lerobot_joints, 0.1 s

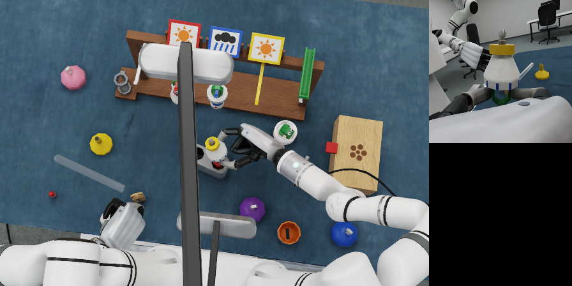R joints 36 -84 22 -107 -65 25 13, 285 18 171, -39 91 -15, 90 35 -24, 25, tips -1 95 124, -16 117 151, -14 79 81, -30 80 71, -46 83 61. L joints 2 -90 34 -106 102 92 112, 136 244 92, 34 29 -90, 72 -69 5, 50, tips 2 83 132, 20 129 150, 18 80 81, 34 81 71, 54 79 71. Camera -4 -1 1354, 26 3 -97, 11 -99 0
{"right_j1.pos": 36.0, "right_j2.pos": -83.8, "right_j3.pos": 21.5, "right_j4.pos": -106.9, "right_j5.pos": -64.6, "right_j6.pos": 25.5, "right_j7.pos": 13.3, "right_grip.pos": 26, "right_thumb_x.pos": -1.1, "right_thumb_y.pos": 94.5, "right_thumb_z.pos": 123.9, "right_index_x.pos": -16.1, "right_index_y.pos": 117.1, "right_index_z.pos": 150.7, "right_middle_x.pos": -13.9, "right_middle_y.pos": 79.2, "right_middle_z.pos": 80.9, "right_ring_x.pos": -30.4, "right_ring_y.pos": 79.8, "right_ring_z.pos": 70.7, "right_little_x.pos": -45.9, "right_little_y.pos": 83.0, "right_little_z.pos": 61.2, "left_j1.pos": 1.7, "left_j2.pos": -90.0, "left_j3.pos": 33.5, "left_j4.pos": -106.0, "left_j5.pos": 101.6, "left_j6.pos": 91.8, "left_j7.pos": 112.1, "left_grip.pos": 53, "left_thumb_x.pos": 2.0, "left_thumb_y.pos": 83.3, "left_thumb_z.pos": 132.3, "left_index_x.pos": 19.6, "left_index_y.pos": 129.0, "left_index_z.pos": 149.5, "left_middle_x.pos": 17.9, "left_middle_y.pos": 79.8, "left_middle_z.pos": 81.5, "left_ring_x.pos": 33.5, "left_ring_y.pos": 80.8, "left_ring_z.pos": 70.6, "left_little_x.pos": 54.4, "left_little_y.pos": 79.1, "left_little_z.pos": 70.8}

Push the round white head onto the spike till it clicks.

{"right_j1.pos": 36.0, "right_j2.pos": -83.8, "right_j3.pos": 21.5, "right_j4.pos": -106.9, "right_j5.pos": -64.6, "right_j6.pos": 25.5, "right_j7.pos": 13.3, "right_grip.pos": 0, "right_thumb_x.pos": -1.2, "right_thumb_y.pos": 94.2, "right_thumb_z.pos": 124.5, "right_index_x.pos": -16.2, "right_index_y.pos": 116.4, "right_index_z.pos": 150.5, "right_middle_x.pos": -13.9, "right_middle_y.pos": 79.2, "right_middle_z.pos": 80.9, "right_ring_x.pos": -30.4, "right_ring_y.pos": 79.8, "right_ring_z.pos": 70.7, "right_little_x.pos": -45.9, "right_little_y.pos": 83.0, "right_little_z.pos": 61.2, "left_j1.pos": 8.1, "left_j2.pos": -96.1, "left_j3.pos": 31.9, "left_j4.pos": -98.3, "left_j5.pos": 101.0, "left_j6.pos": 93.7, "left_j7.pos": 116.0, "left_grip.pos": 59, "left_thumb_x.pos": 1.9, "left_thumb_y.pos": 83.8, "left_thumb_z.pos": 131.9, "left_index_x.pos": 19.6, "left_index_y.pos": 128.3, "left_index_z.pos": 149.4, "left_middle_x.pos": 17.9, "left_middle_y.pos": 79.8, "left_middle_z.pos": 81.5, "left_ring_x.pos": 33.5, "left_ring_y.pos": 80.8, "left_ring_z.pos": 70.6, "left_little_x.pos": 54.4, "left_little_y.pos": 79.1, "left_little_z.pos": 70.8}
